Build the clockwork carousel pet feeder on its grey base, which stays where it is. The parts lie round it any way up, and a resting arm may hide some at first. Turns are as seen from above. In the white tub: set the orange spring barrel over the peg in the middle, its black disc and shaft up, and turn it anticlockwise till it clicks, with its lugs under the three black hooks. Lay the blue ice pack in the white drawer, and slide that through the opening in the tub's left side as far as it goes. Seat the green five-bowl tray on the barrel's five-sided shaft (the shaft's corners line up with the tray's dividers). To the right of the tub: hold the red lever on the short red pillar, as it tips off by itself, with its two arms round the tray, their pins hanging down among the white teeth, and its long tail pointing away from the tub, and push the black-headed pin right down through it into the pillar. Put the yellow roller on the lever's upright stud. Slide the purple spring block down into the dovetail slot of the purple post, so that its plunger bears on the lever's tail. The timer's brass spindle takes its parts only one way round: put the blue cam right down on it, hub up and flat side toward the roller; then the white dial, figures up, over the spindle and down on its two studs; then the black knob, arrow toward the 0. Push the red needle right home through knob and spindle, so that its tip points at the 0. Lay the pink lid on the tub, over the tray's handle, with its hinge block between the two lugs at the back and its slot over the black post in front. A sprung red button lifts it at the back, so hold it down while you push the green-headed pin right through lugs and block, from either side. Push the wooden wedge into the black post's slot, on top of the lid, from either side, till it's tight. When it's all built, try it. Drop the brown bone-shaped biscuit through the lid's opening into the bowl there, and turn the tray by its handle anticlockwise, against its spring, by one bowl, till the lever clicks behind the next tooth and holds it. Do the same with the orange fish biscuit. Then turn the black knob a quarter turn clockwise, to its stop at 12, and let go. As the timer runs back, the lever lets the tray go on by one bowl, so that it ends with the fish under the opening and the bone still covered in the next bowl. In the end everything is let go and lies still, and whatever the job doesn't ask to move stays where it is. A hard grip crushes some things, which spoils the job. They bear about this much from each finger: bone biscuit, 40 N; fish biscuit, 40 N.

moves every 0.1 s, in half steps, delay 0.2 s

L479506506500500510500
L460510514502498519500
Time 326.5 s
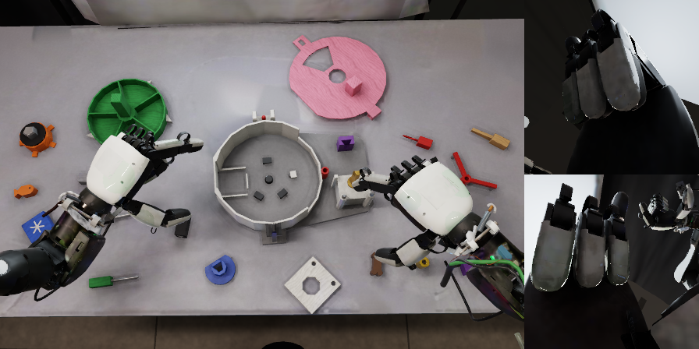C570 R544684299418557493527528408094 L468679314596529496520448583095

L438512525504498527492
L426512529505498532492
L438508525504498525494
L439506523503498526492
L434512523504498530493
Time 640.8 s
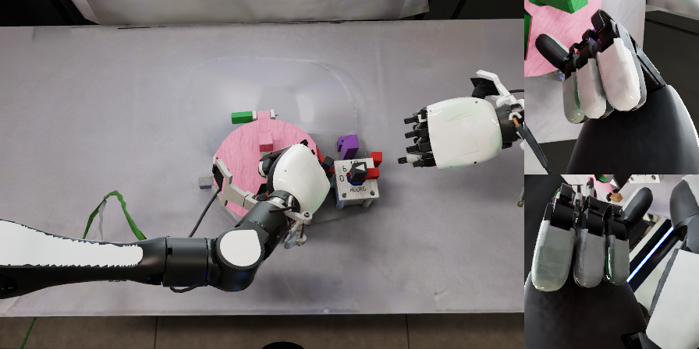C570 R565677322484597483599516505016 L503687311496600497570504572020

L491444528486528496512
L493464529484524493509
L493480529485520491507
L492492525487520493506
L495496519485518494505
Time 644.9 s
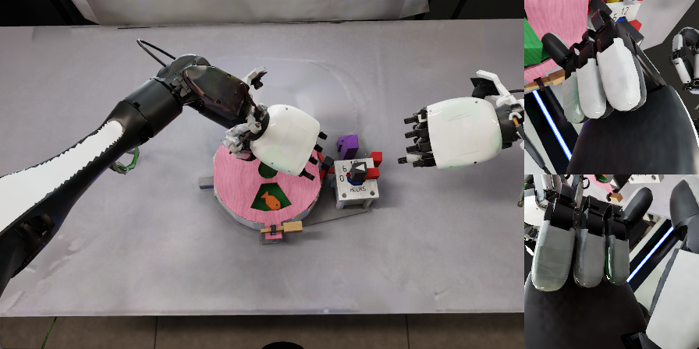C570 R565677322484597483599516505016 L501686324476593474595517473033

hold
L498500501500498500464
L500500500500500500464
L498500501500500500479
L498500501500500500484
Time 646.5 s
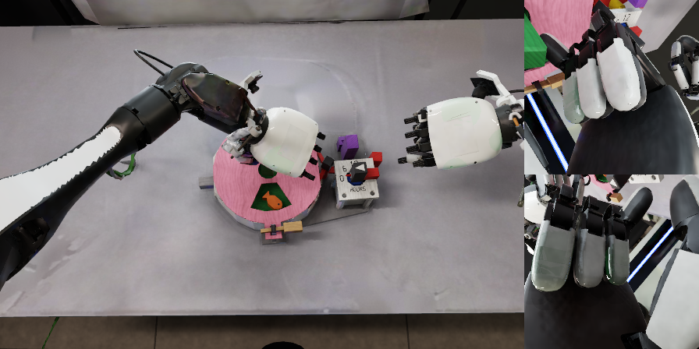C570 R565677322484597483599516505016 L501687324478593471597517481019

L497500500502462499490
L497502500503462500490
L497502500503460500490
L497502500503462500490
L497502500503464500490
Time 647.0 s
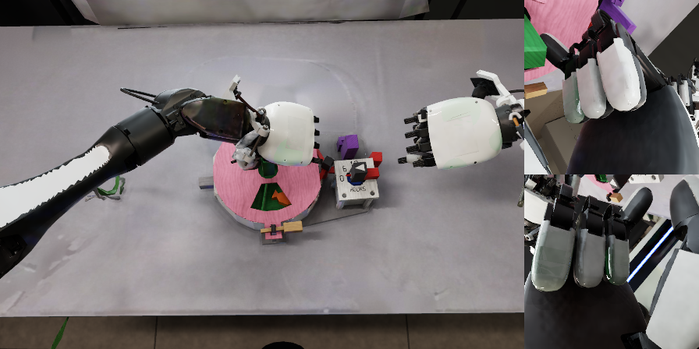C570 R565677322484597483599516505016 L501687324489593465597517515019

L498502501503466500490
L498500501506468501490
L502502499506470501490
L500502500506474501490
L502502499504478502490
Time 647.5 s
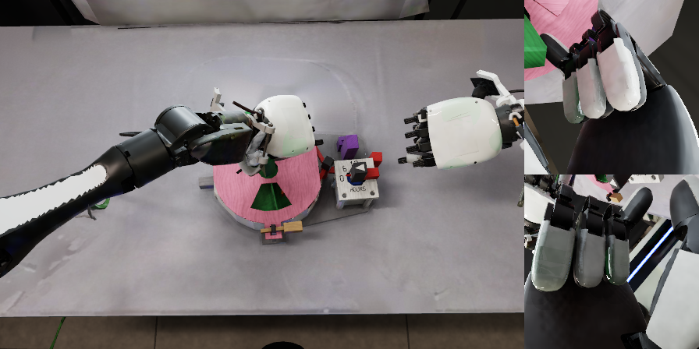C570 R565677322484597483599516505017 L500687324504593463585516550019

L503504497503478503490
L503504497503474503490
L502502499504472505490
L503500500505470503490
L506500501505466503490
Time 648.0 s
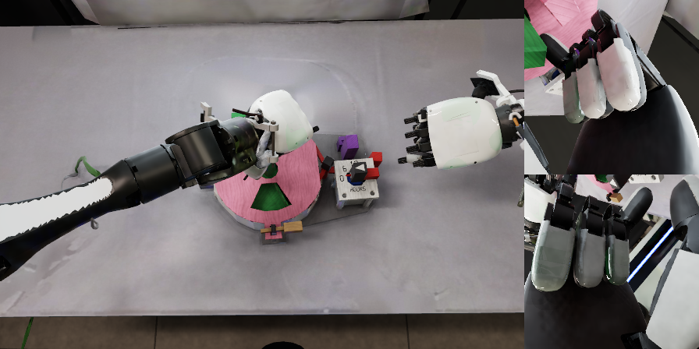C570 R565677322484597483599516505017 L500687324514593465570516569019

L506498501504466502490
L507498502504468502490
L507498502504474502490
L507498502504480502490
L506498501503490500490
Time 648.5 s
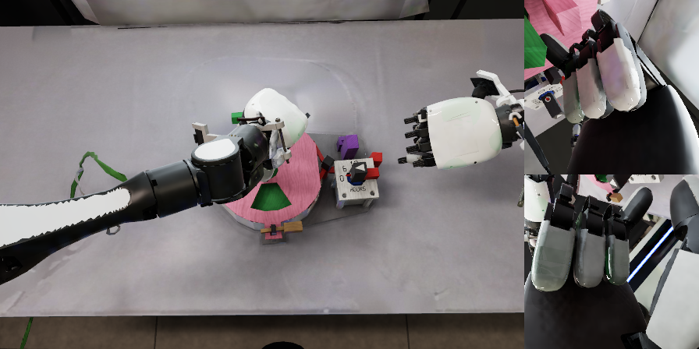C570 R565677322484597483599516505017 L500687324525593473543515589019

L507498499
L506498501
L504498502
L506500501
L506500501
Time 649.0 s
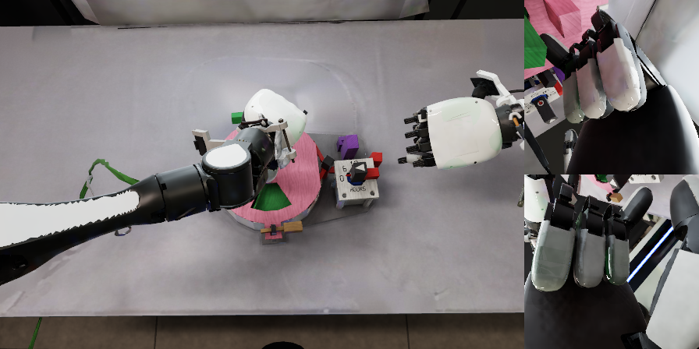C570 R565677322484597483599516505017 L500687324526593474538515591019

L506500501
L504498499
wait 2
L501500502500500500518
L501500502500500500518
L502500499500502500514
L497500500498500501509
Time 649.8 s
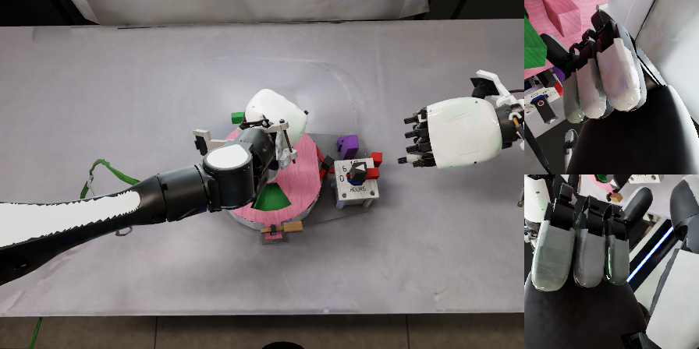C570 R565677322484597483599516505017 L502687324526593475539514591023

L493502501498498501507
L496500501498498501506
L496502501500500500505
L497502500500500500505
R477500503500500500508 L506492495
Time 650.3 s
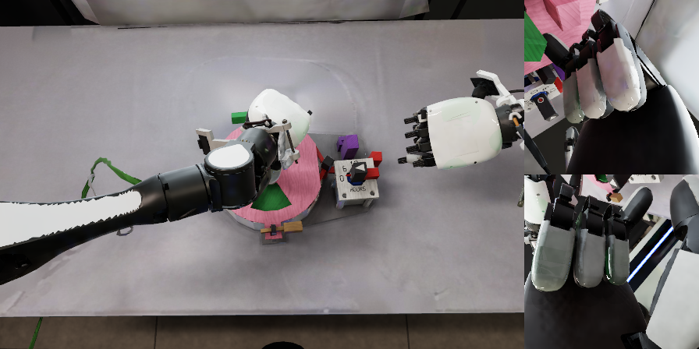C570 R565677322484597483599516505017 L502687324526593475540514591027

R454500506498500501508 L517482489
R429498508500500503518 L518466488
R419498508501498502517 L519454485
R435498506501498502514 L516462487
R445498505501498502514 L494454489
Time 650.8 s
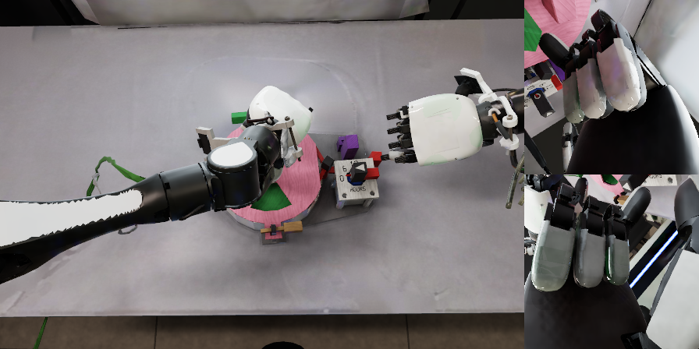C570 R556676323484597482599517503026 L503682323525593475539514591027

R451498506500500500512 L473444489
R463498504500500500509 L472454491
R477498503501498502507 L453468496
R493500501500498500505 L435478493
R500500500500500500505 L433484490
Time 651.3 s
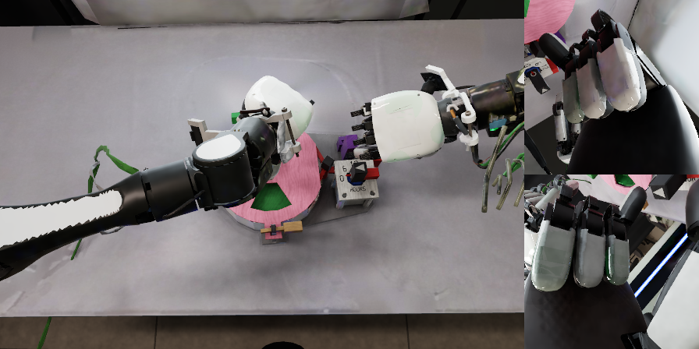C570 R546676324483597482598518504035 L500671321525593475541513590027

R498500501500500500505 L427496492
R500500500500500500505 L424504492
L419510488
L438510490497496500500
L438510490
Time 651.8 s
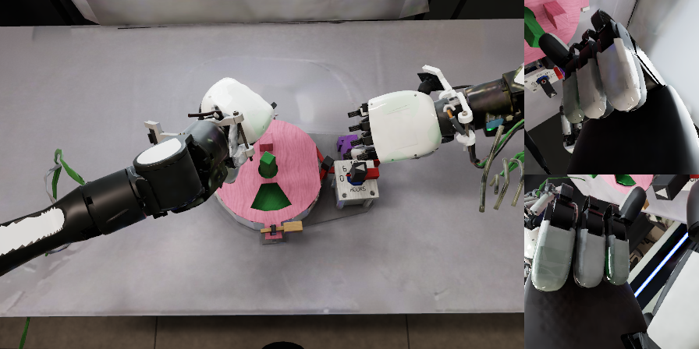C570 R546676324484597482598518504036 L484671318525593475541513590027

L432510488
L423510485
L440506492
L440508492
L434510489
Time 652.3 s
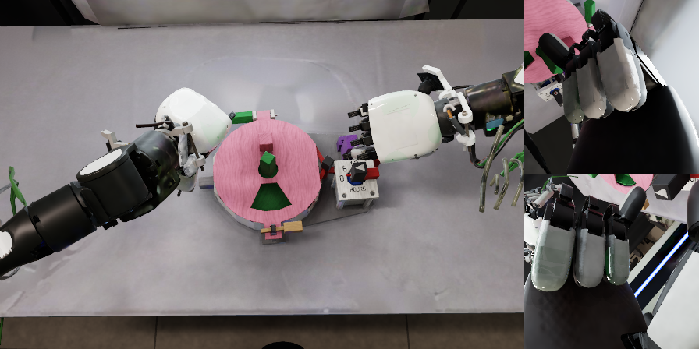C570 R546676324484597482598518504036 L471673316525593474540515591027

L422512483
L438506490
L441506491
L444506491
L444506491
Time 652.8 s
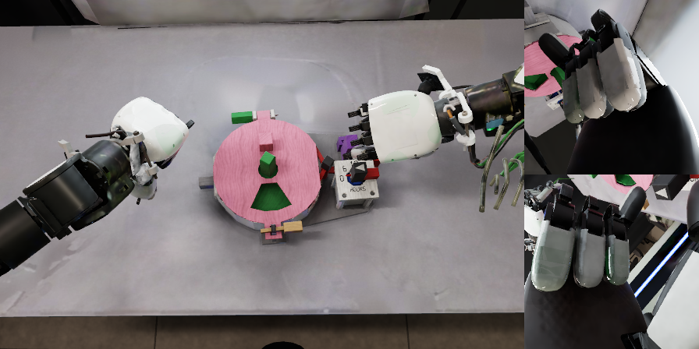C570 R546676324484597482598518504036 L456675314524593474540515590027

L447504494
L462502497
L469502497
L475502497
L476500499
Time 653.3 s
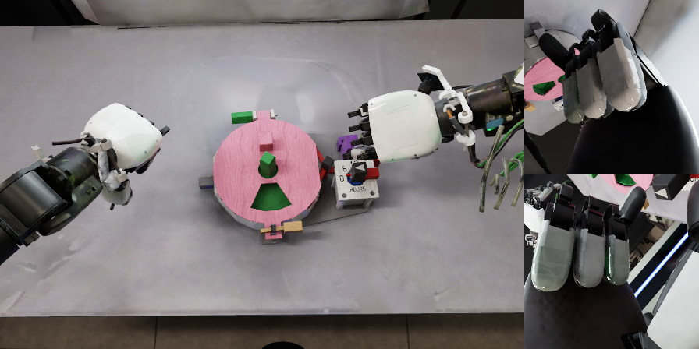C570 R546676324484597482598518504036 L447676312525593473541515590027

L479500499
L480500498
L480500498
L482500499
L486500498502496499500
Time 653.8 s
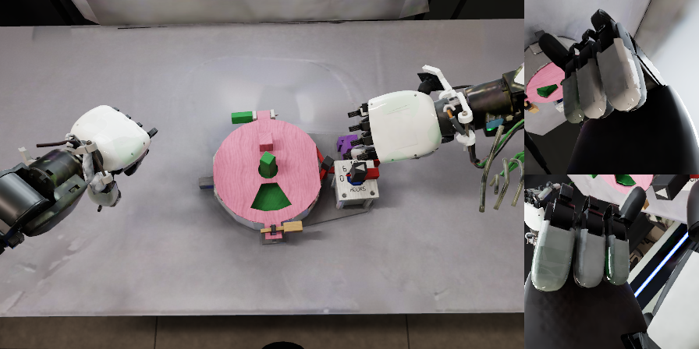C570 R546676324484597482598518504036 L443676312525593473541515590027

L492500499
L494500499
hold
hold
hold
